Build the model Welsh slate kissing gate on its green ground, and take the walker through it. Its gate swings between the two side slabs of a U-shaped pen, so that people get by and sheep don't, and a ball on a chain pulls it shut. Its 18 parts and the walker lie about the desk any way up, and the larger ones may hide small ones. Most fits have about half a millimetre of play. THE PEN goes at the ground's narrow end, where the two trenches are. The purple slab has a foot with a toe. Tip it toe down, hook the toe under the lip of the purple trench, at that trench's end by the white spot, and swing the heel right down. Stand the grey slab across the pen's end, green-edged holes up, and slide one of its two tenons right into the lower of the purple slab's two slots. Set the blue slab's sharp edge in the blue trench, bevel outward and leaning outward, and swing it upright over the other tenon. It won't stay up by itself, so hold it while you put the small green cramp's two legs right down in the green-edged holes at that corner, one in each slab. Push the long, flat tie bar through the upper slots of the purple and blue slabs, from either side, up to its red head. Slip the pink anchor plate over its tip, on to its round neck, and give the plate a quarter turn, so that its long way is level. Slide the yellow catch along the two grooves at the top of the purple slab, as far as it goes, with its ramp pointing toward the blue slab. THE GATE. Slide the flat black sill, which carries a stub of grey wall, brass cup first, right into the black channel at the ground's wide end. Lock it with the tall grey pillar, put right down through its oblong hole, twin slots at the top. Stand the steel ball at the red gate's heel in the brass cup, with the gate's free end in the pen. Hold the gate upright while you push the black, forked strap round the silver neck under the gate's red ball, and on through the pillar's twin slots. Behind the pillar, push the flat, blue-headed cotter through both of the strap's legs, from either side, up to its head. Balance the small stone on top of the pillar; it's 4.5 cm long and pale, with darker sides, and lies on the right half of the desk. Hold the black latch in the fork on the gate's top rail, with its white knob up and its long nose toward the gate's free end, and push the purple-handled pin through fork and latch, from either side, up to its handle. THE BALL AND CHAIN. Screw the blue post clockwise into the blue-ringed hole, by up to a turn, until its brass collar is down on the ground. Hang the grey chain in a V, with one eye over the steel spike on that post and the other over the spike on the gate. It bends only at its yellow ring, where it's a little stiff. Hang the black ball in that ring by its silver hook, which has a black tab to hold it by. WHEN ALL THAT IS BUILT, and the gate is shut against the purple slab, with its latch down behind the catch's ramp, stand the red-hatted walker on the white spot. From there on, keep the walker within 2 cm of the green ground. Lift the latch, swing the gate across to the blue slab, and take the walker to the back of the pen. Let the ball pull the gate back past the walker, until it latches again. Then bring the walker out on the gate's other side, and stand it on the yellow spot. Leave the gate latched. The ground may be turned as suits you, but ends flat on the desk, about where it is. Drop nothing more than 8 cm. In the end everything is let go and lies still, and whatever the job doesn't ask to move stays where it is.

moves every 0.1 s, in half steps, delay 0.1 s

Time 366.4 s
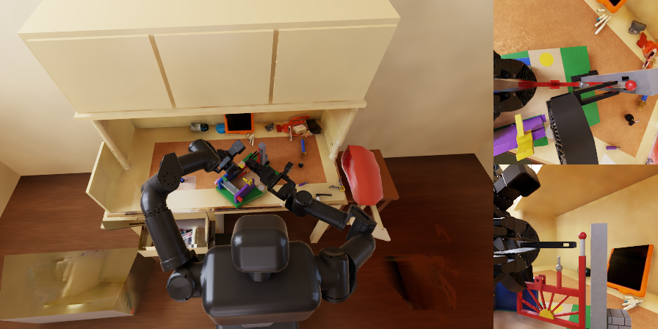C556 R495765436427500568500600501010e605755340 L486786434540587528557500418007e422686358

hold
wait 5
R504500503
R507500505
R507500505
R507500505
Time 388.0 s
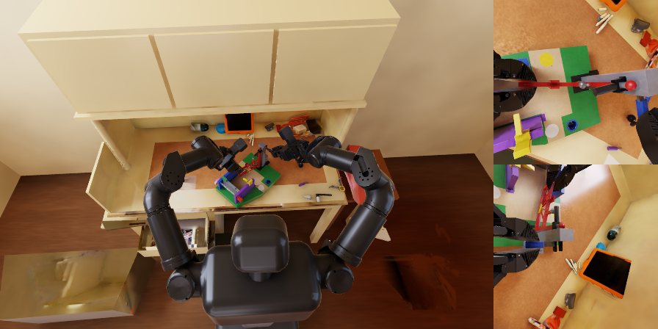C556 R527764449448569551570499572011e596679354 L486784434537589526557500418007e425686358

R489500508
R489500508
R488500511
R489500510
R489500510
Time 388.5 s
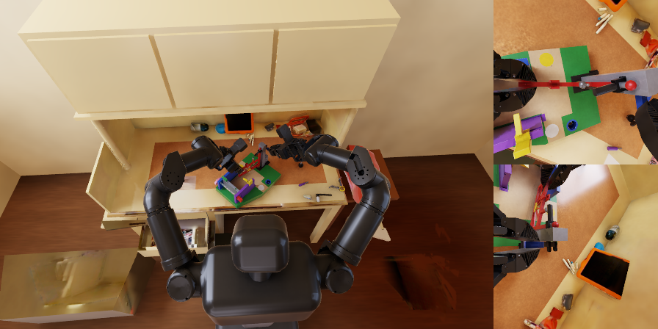C556 R524764452448569551570499572011e593680356 L486784434537589526557500418007e425686358

R489500510
R494500505
hold
hold
hold
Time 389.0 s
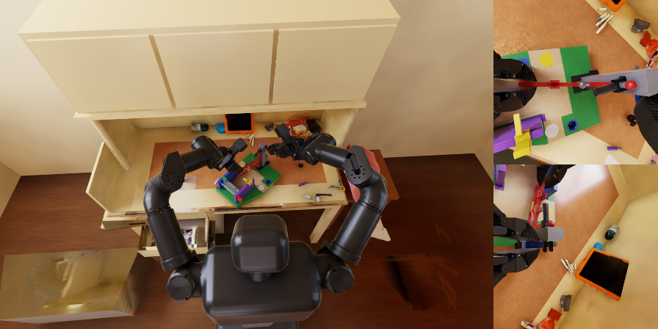C556 R522764453448569551570499572011e591680357 L486784434537589526557500418007e425686358

R498500501500500500514
R500500500500500500514
R500500500500500500512
R500500500500500500505
hold
hold
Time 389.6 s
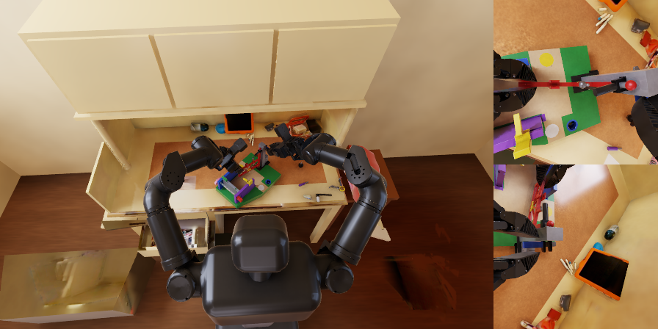C556 R522764453448569551570499572023e592680357 L486784434537589526557500418007e425686358

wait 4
R509488491
R518478482
R525468478
R526468477
R525470478
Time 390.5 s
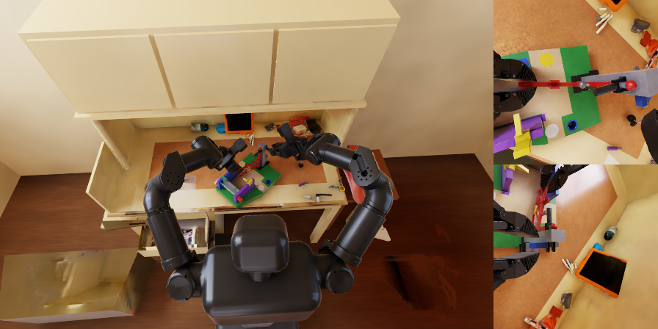C556 R525760450448569551570499572023e595678354 L486784434537589526557500418007e425686358

R521474480
R512486489
R504496495
R504502498
hold
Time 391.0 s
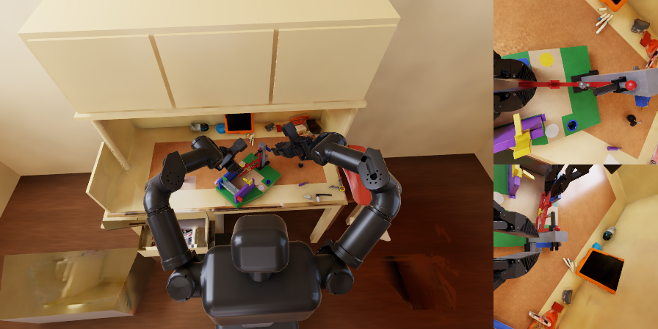C556 R528756447448568551570499572023e598675350 L486784434537589526557500418007e425686358

hold
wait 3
L497504499501500497494
L496508497504500495494
L496506497
L499504498
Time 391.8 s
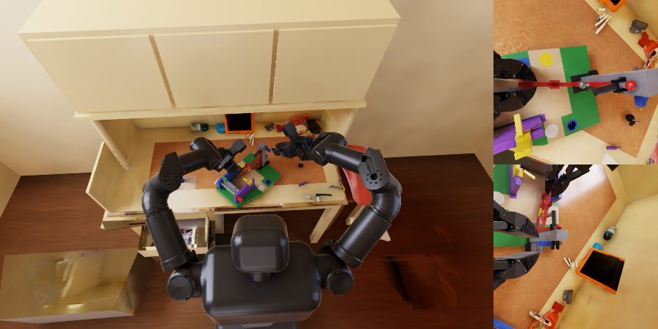C556 R529756447448569551570499572023e599675350 L486785434539588527557500418007e423686358

hold
hold
L498500501500500500514
L498500501500500500511
L498500501500500500509
hold
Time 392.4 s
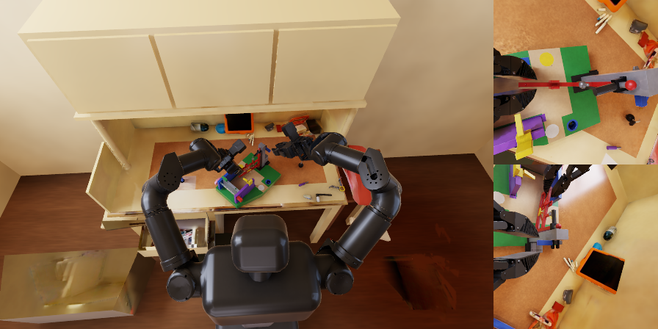C556 R529756447448569551570499572023e599675350 L486785434539588527557500418015e423686358

hold
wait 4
L496484497
L490468494
L489456492
L491452491
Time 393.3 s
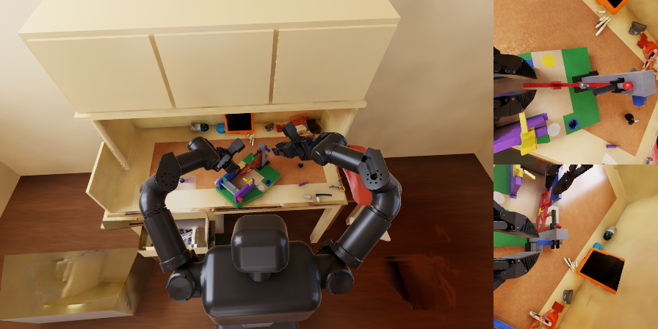C556 R529756447448569551570499572023e599675350 L485783434539588527557500418016e422685357

L493456490
L494458492
L497476495
L504490498
L505498497
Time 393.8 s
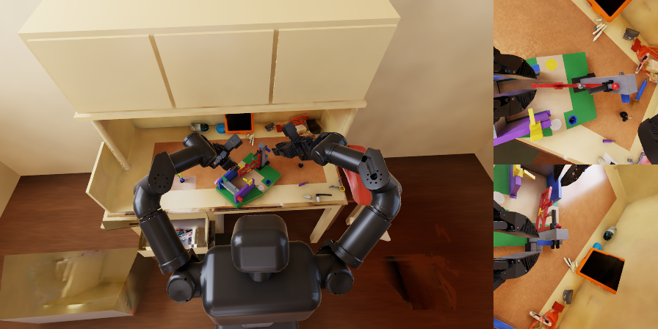C556 R529756447448569551570499572023e599675350 L482774432539588527557500418016e419679353

L504498498
L504498498
L504498498
L504498498
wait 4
R523502479492508497517
R548504459484518495517
R574520439475530491513
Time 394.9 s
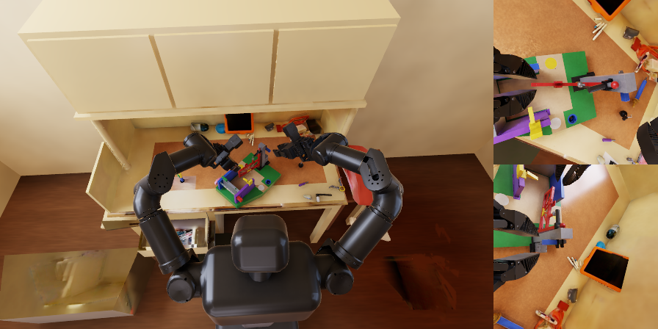C556 R531756445450570550571501570027e599674349 L482774432539588527557500418016e419679353

R590540426468538487505
R596556420466540486500
R596560420466540486500
R596564420466540486500e524510485
R596566420466540486500e524516490
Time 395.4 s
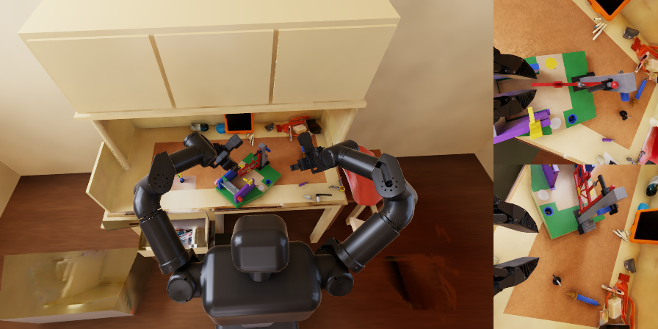C556 R556768426476589540592508538039e605671341 L482774432539588527557500418016e419679353

R593570422466540486500
R593574422466540486500
R586574431468536487500
R582576437471534488500
R560564455479524491500
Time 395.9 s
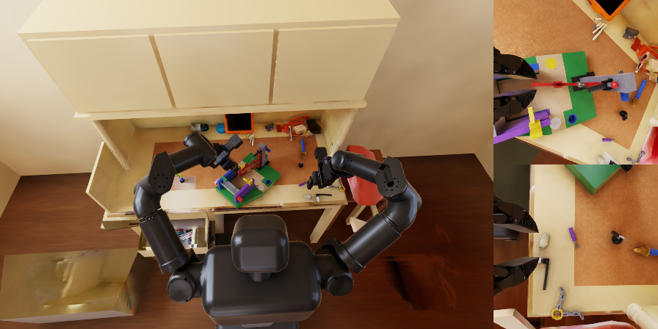C556 R576784408495598519600504505039e608674340 L482774432539588527557500418016e419679353

R541554470486516494500
R518528486494508497500
R507512496e506512503
Re506508499
hold
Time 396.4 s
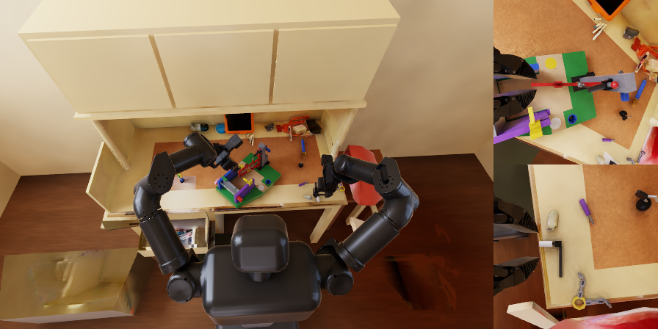C556 R585794402502600508600499492039e609678343 L482774432539588527557500418016e419679353

hold
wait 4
R500524500499500503500
R501550502
R502554499
R499544498
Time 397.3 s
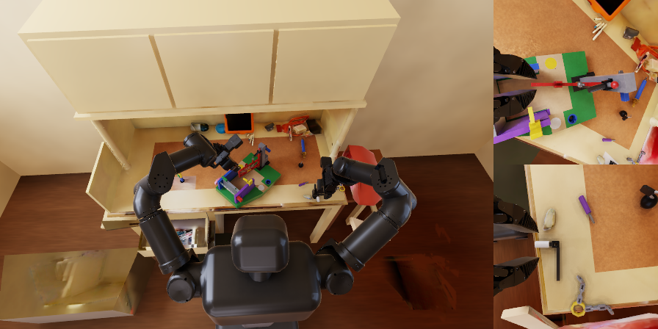C556 R585800402501600508600499492039e609681345 L482774432539588527557500418016e419679353

R498536501
R498534501
R499520503
R498506501
hold
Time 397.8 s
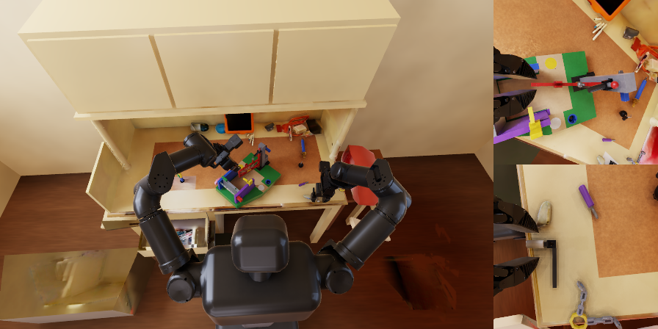C556 R585808402501600508600500492039e609685348 L482774432539588527557500418016e419679353

hold
hold
R498500501501500502461
R498500501500500500461
R500500500500500500470
R500500500500500500489
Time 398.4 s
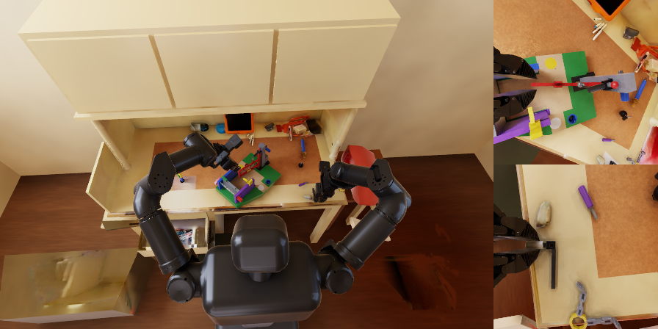C556 R585808402501600508600500492012e609685347 L482774432539588527557500418016e419679353

R500500500500500500489
R500500500500500500489
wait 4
R500482500
R500466500
R503456501
R502454499
R502458499
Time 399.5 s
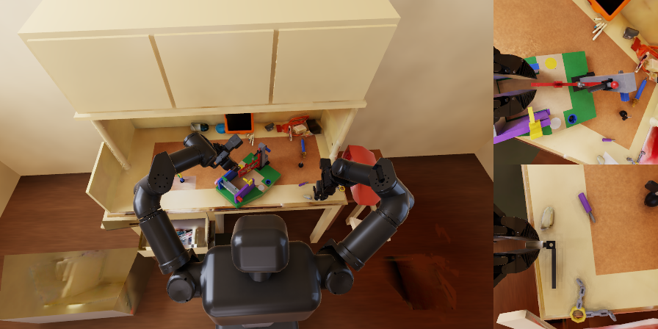C556 R585801402501600508600500492012e609682345 L482774432539588527557500418016e419679353

R503460501
R502478499
R503492501
hold
hold
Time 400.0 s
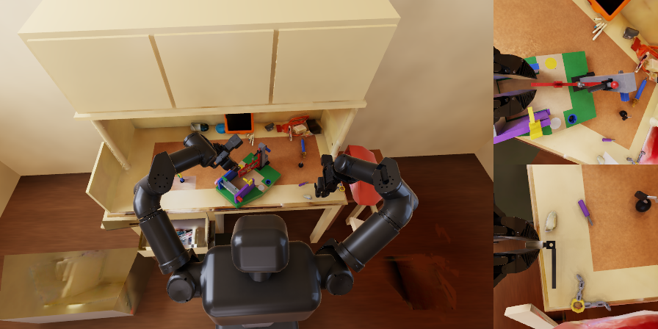C556 R585795402501600508600500492012e610678342 L482774432539588527557500418016e419679352

R508472489501494497490 L494476488
R516444478503488492490 L485452476497498499500
R532418465510466481490 L472424458494496497500
R547410453514446470490 L463412442489496497500
R546416458513436468490 L460414444487496498500
R541426470512434467490 L461422451487496498500
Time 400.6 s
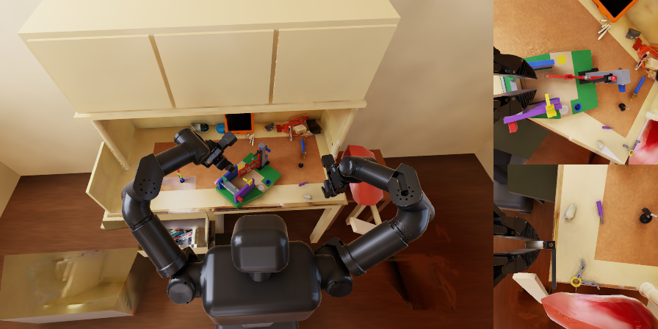C556 R594779395514598517596483521013e614671330 L477759422540589522559494419016e413671345

R530438484510438468490 L455434458487496498500
R521444496509440470490e527510452 L454440463487496498500
R510452506508446473490e524514467 L447448471486494498500
R501458511508454476490 L442450480483492498500
R498466513505460479490 L436470502478490498500e499506507
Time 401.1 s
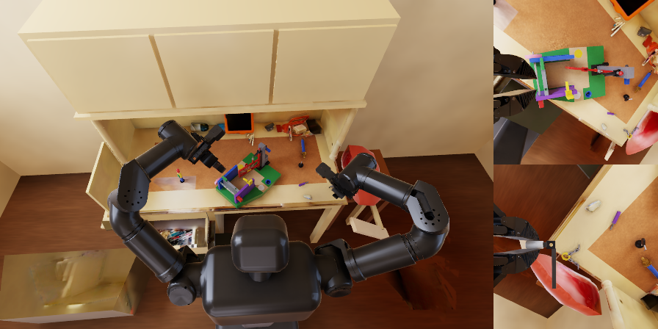C556 R601765393527590535565456563013e620671317 L466744411541591511561482423016e409665336

R496470513504464482490 L431488520476490497500e509518527
R492474515502468483490 L456520523483492498500
R490476516502470483490e489480488 L477540521493496499500
R490476519503468480490e485474488 L491530509
R490476519503466480490 L495512503
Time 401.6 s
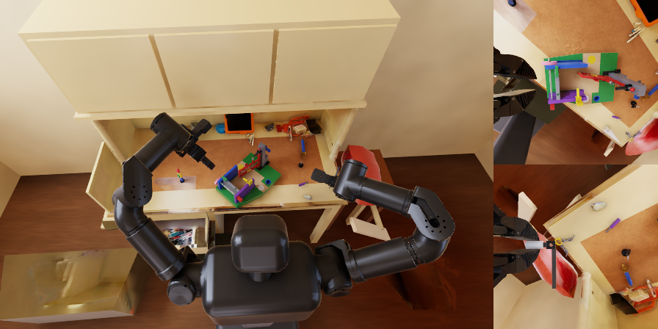C556 R600758398528584547534445576013e620669314 L455745414542591501564471429016e411668340

R480474526503460476490
R473470534503452471490
R454468546504444464490
R445466554506438459490
R425470559507436458490
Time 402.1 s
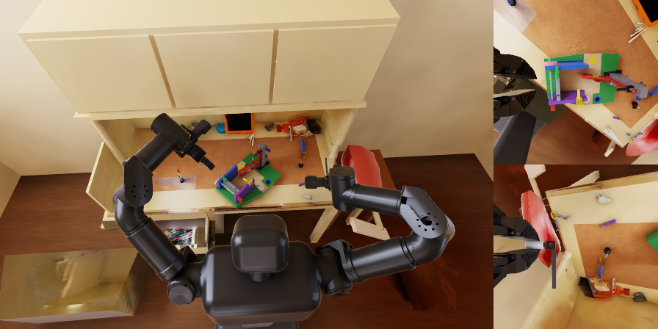C556 R591749409525573563484439577013e612660313 L455746414542591501564470429016e411668340

R418474559509438457490
R399480562512438458490
R390482562514438459490e434478555
R381490558514440461490e437490560
R378496552515444465490
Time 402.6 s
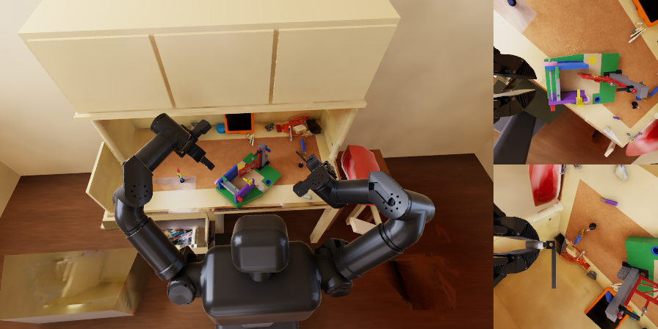C556 R567742425509558581426450544013e594650322 L455746414542591501564470430016e411668340

R373502546518446466490
R373506542519448467490
R369514535521450471490e434520568
R370516532523452475490e444532570
R372530522520452478490
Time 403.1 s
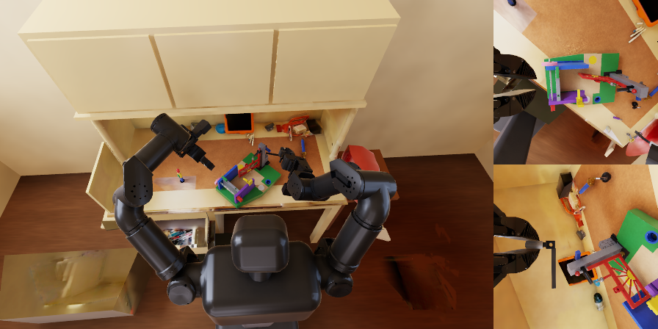C556 R534742436482543589404472494013e575652338 L455746414542591501564470430016e411668340

R370534518523452479490
R380544513524456481490e438560571
R392552509521460484490e454570567
R417562510517468489490
R423568509518470491490
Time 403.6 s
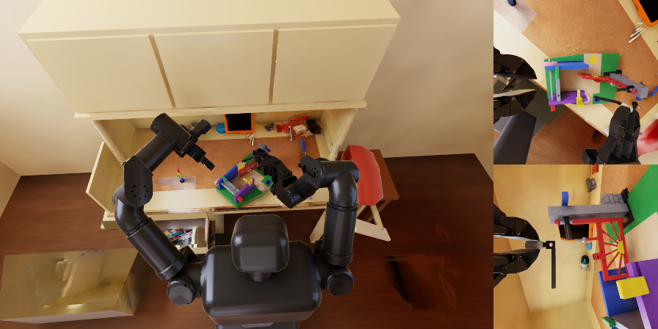C556 R503750439453530583412492453013e560664354 L455746414542591501564470430016e411668340

R453570504511480494490e496580552
R483566507505492497490
R496550505
R498546501
R500526500e515526512
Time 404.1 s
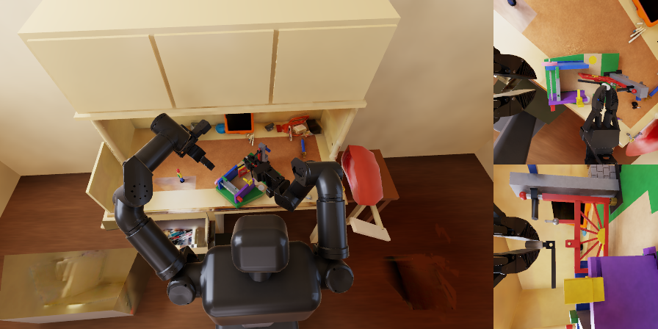C556 R494765440444526579418500442013e556680365 L455746414542591501564470430016e411668340

R500510500e516512505
R502498504
hold
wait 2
R498504501501500502490
R499508503502502504490
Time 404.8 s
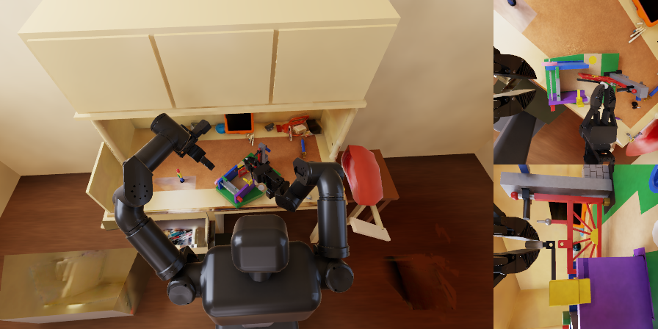C556 R494767440444526579418500442013e558683366 L455746414542591501564470430016e411668340

R499508503
R500504500e513512504
Re515506503
hold
hold
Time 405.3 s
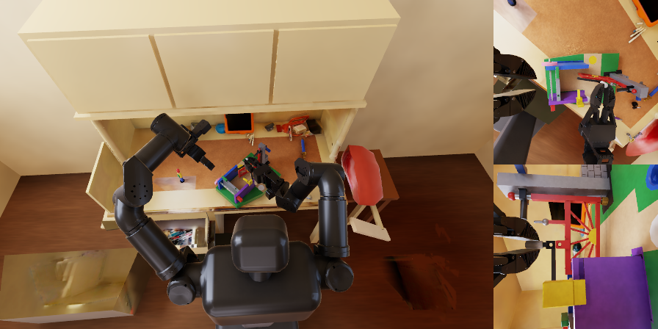C556 R494768440444525579418499443013e560686367 L455746414542591501564470430016e411668340

hold
hold
hold
R500500500504500503490
R500500500505500506490
R503504501e514518506
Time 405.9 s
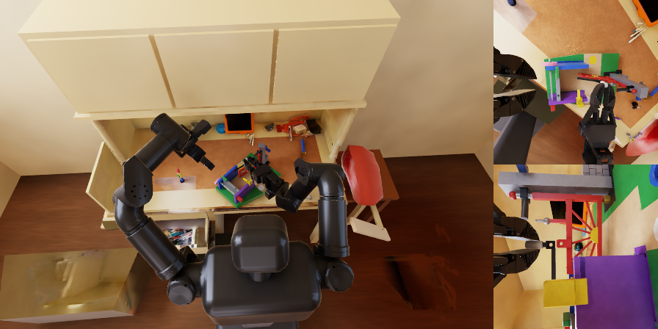C556 R494768440444523580418498443013e560686367 L455746414542591501564470430016e411668340

Re517508502
R502498504
hold
hold
hold
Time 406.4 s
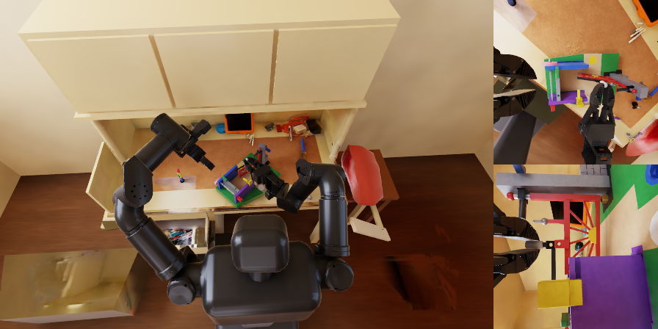C556 R494768440444522580418498443013e561689368 L455746414542591501564470430016e411668340

hold
R500502500
R503504501
R503506501
R502506499e535514502
R500504500e535512502
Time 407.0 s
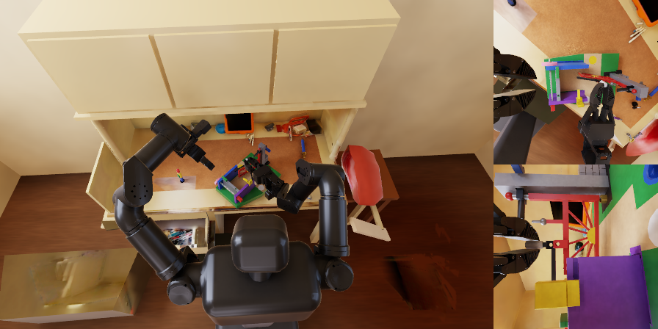C556 R494769440443521580418498442013e562689368 L455746414542591501564470430016e411668340

R503500505
hold
hold
hold
R500506500
R500512500
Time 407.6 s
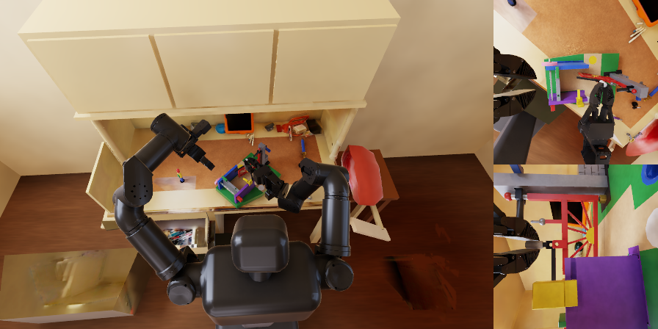C556 R494769440444521580418498443013e566691369 L455746414542591501564470430016e411668340

R500514500499500498490
R500514500e530520502
R501510502e532516501
R505502504
hold
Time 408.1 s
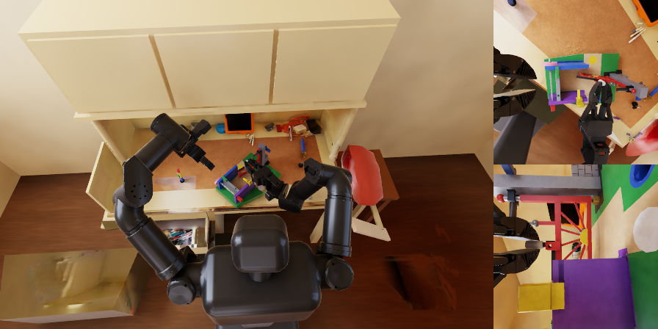C556 R494772440444522580418499443013e570694369 L455746414542591501564470430016e411668340

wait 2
R504500498493496508490
R507498496486490516490
R514500497484488522490
R512498496484488522490e570528488
R514500493491482514490e561522486
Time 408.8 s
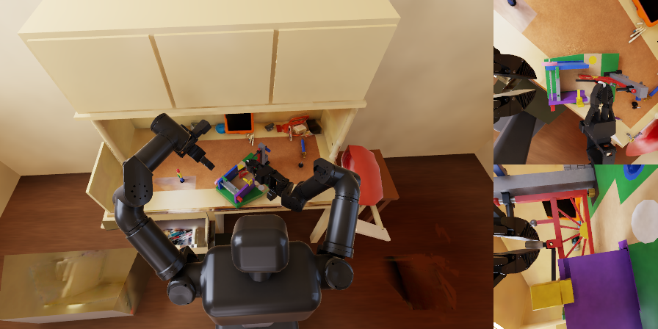C556 R495772439435522573424484437013e578696368 L455746414542591501564470430016e411668340

R516496492497476508490
R520500490501472502490
R522502491502472499490
R523502492502472499490
R521500493503474501490
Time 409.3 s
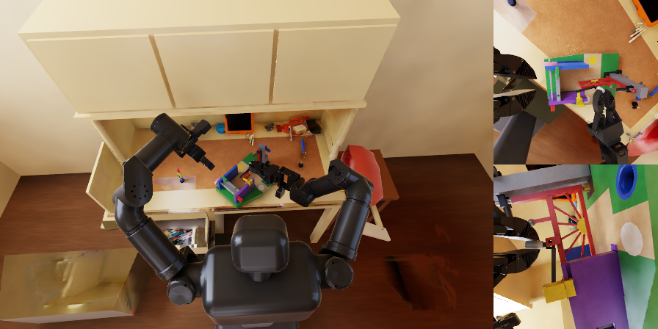C556 R498772436419520555442479421013e589700365 L455746414542591501564470430016e411668340

R522502495503474501490
R520504494502474499490
R518500500502480499490
R515500499503484501490
R510502497506488499490
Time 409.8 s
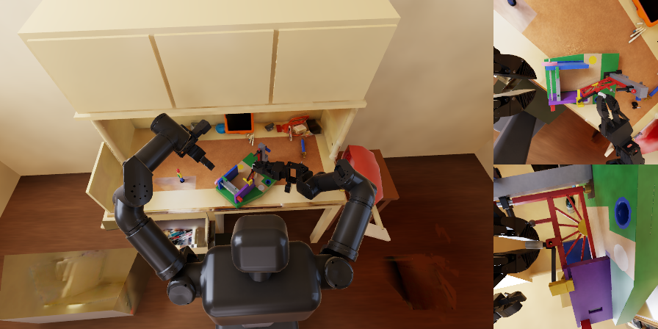C556 R502772434408519535461480410013e592702364 L455746414542591501564470430016e411668340

R508504498507492496490
R503502496512496496490
R500502496515498494490
R499504494514500493490
R499504494514500493490
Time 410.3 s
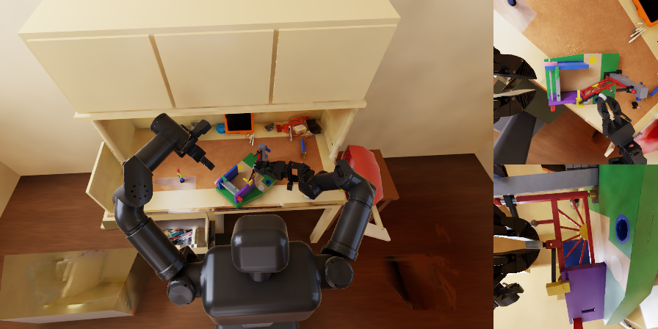C556 R503772433407518533465489407013e592703364 L455746414542591501564470430016e411668340

R500502496510500497490
hold
hold
hold
hold
